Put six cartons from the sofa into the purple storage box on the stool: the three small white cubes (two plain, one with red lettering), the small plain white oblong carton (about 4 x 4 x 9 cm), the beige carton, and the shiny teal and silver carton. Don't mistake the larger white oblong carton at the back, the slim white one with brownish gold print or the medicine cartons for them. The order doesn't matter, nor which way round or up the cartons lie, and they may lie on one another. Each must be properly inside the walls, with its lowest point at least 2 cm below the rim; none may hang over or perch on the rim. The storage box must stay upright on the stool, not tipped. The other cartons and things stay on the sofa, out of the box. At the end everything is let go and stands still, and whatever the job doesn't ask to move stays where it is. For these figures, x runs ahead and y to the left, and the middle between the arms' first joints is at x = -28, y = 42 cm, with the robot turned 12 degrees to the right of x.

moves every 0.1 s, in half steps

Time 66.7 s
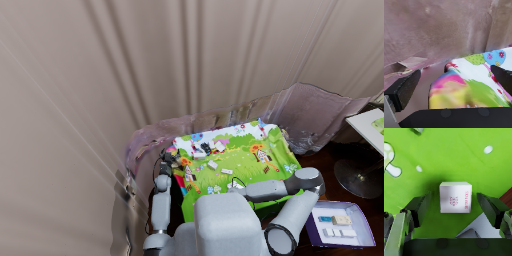C551 R556818341508599512585500447068e631705330 L457783433509528596600500491100e450780269

R499504498500498500460
R498500499501500502460
R498500499501500502460
R499500498500500500466
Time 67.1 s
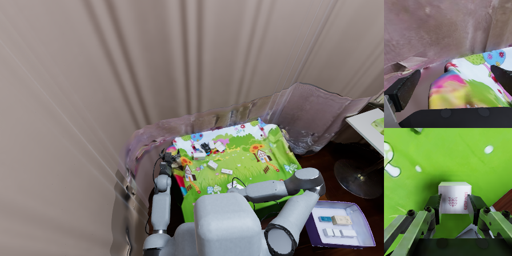C551 R556819341507599512585500447035e631705330 L457783433509528596600500491100e450780269

R499500498500500500466
R499500498500500500466
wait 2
R499484498
R500468500
R507434502
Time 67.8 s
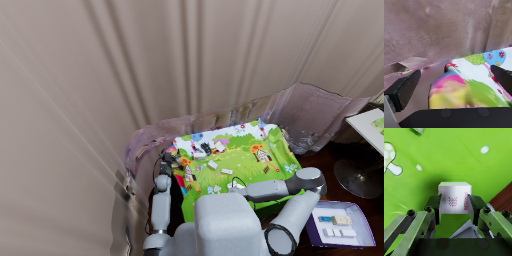C551 R557814340508599512585500447035e633702328 L457783433509528596600500491100e450780269

R512406505
R551406513502504501490
R588420519503510503490
R619456517499522502490
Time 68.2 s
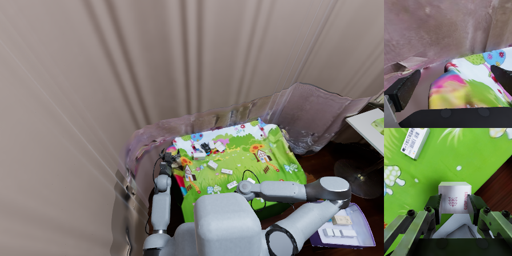C551 R570798342507599511583500444035e645694310 L457783433509528596600500491100e450780269

R627482517499526502490
R635496517498532501490
R636500519499534502490
R638502518497534503490
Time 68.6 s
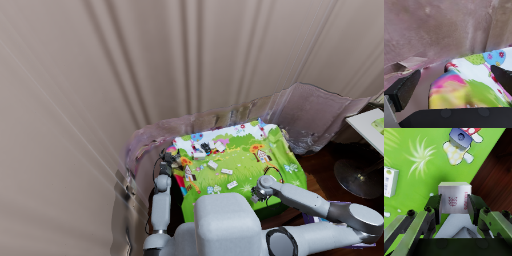C551 R596797344507599507569500428035e655694282 L457783433509528596600500491100e450780269

R640500519499534502490
R641498515501534502490
R642500504499534502490
R642500494499534502490
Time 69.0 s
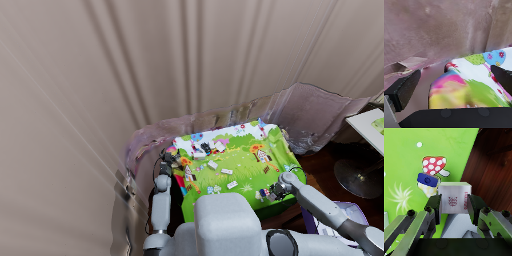C551 R624798345506600504552501415035e656697262 L457783433509528596600500491100e450780269

R642500488499534502490
R638500474499534502490e487532429
R638500468499534502490e484536434
R633504463501534504490
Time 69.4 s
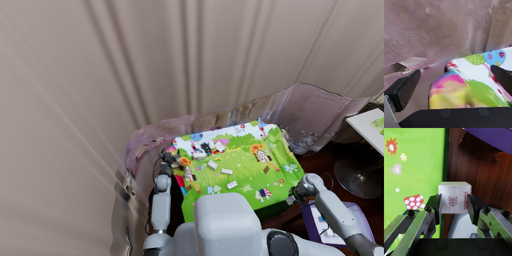C551 R651798339504600502532500405035e654702249 L457783433509528596600500491100e450780269

R634502461501534504490
R636502458499534504490
R638504460499534502490
R638512458501532502490
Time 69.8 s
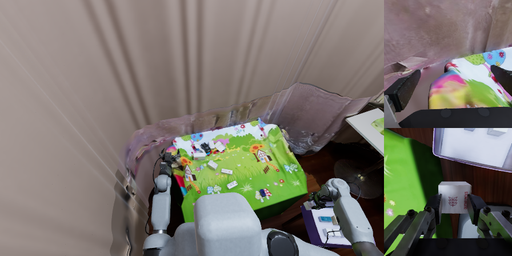C551 R677800330502600501511500401035e652704244 L457783433509528596600500491100e450780269

R636516458501530502490e497524503
R621524458499524502490e501524512
R608528464501518502490
R578522474500510500490
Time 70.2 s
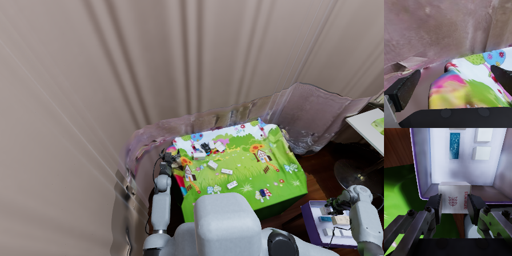C551 R699805323500600501497501400035e652707246 L457783433509528596600500491100e450780269

R553514481
R525506493e500516506
R510502497e498518501
hold
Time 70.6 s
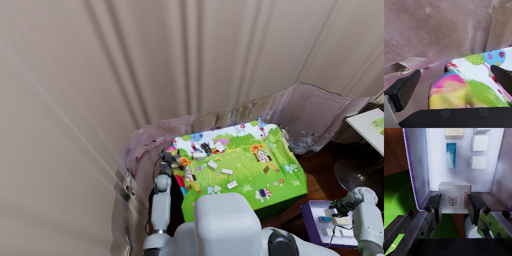C551 R703806322501600500496500400035e652708247 L457783433509528596600500491100e450780269

hold
hold
R503500497
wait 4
R498512501
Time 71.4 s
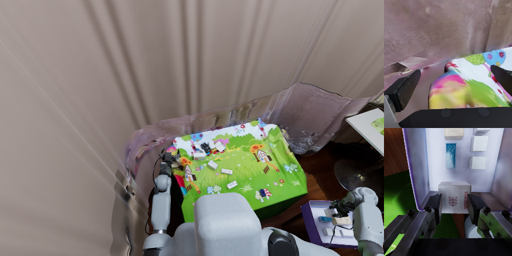C551 R704806322501600500496500400035e652709248 L457783433509528596600500491100e450780269

R497526503
R491558505
R488580508e498532517
R485598500e496546522
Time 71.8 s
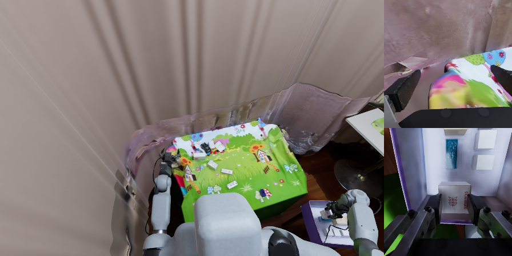C551 R702819322501600500496500400035e652712251 L457783433509528596600500491100e450780269

R484608509
R491598505
R497584497e487560522
R501566498e478574510
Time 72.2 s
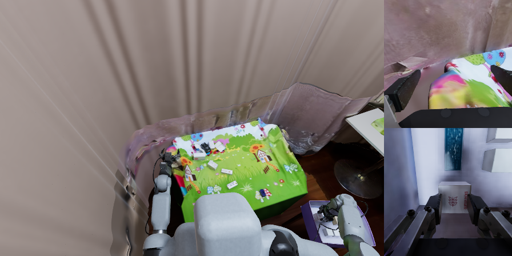C551 R701838322501600499496499400035e651720256 L457783433509528596600500491100e450780269

R494556508
R501534510
R501522504
R500512500e492522500
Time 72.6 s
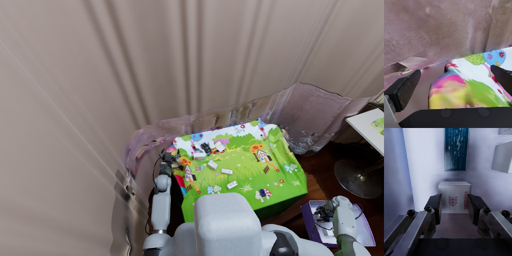C551 R701845323501600500496500400035e649727258 L457783433509528596600500491100e450780269

R501504502e493516498
R500500506
R501496504
hold
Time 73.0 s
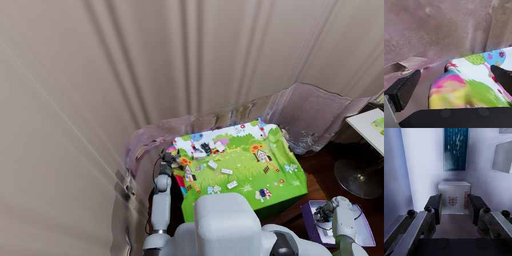C551 R700845323501600500496500400035e648729258 L457783433509528596600500491100e450780269

hold
hold
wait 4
R501500502500500500522
R501500502500500500522
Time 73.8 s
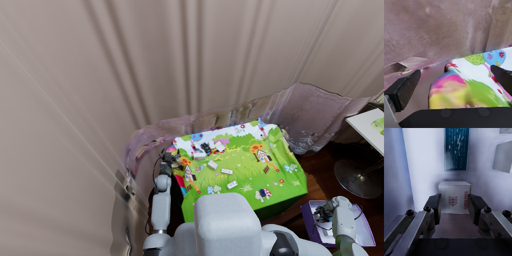C551 R700845323501600500496500400044e648729257 L457783433509528596600500491100e450780269

R500500500500500500519
R501500498500500500506
R501500498
hold
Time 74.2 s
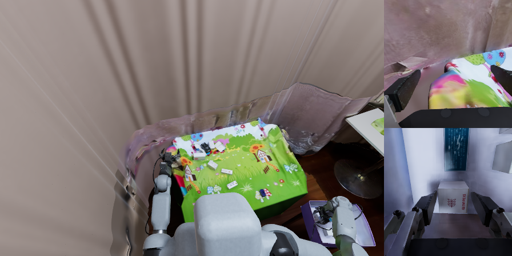C551 R700845323501600500496500400056e649728257 L457783433509528596600500491100e450780269

hold
R500484500
R500466500
R501428502
R501400502e502476462
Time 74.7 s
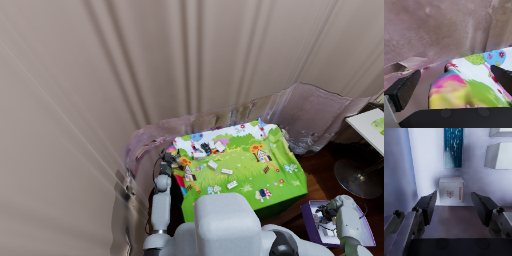C551 R701835322500600500495500400056e650724254 L457783433509528596600500491100e450780269

R501374504500498500540e498480457
R498364507504500501540
R502368508504498499533
R502380506501498498515
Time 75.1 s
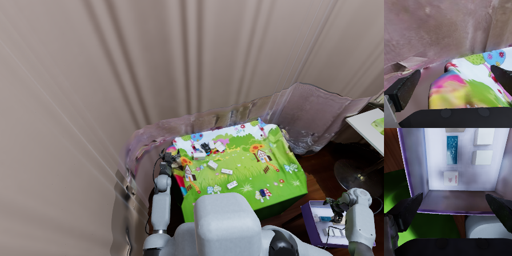C551 R701809323500600500496500400097e649720247 L457783433509528596600500491100e450780269

R499416504502500499505
R499446504
R499478496e505476495
R499494498e505478496
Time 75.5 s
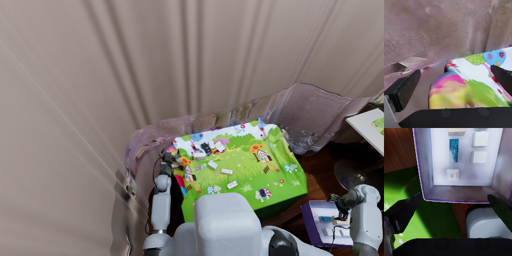C551 R700799323500600501495501400100e650718246 L457783433509528596600500491100e450780269

R501500496
hold
hold
hold
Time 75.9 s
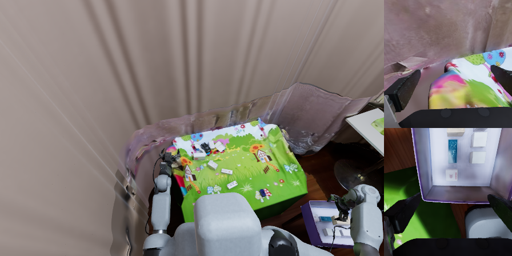C551 R700799323500600501495501400100e650716245 L457783433509528596600500491100e450780269

hold
hold
hold
hold
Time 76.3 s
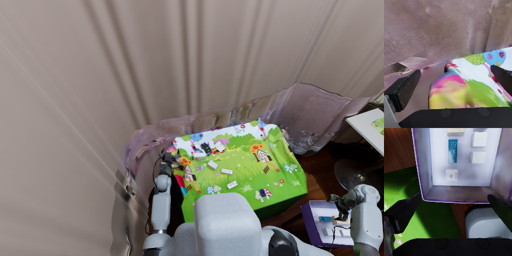C551 R700799323500600501495501400100e650716245 L457783433509528596600500491100e450780269

hold
hold
hold
hold
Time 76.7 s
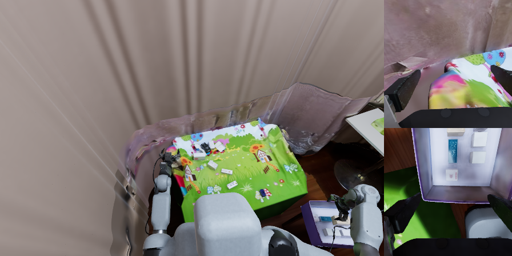C551 R700799323500600501495501400100e650716245 L457783433509528596600500491100e450780269

done
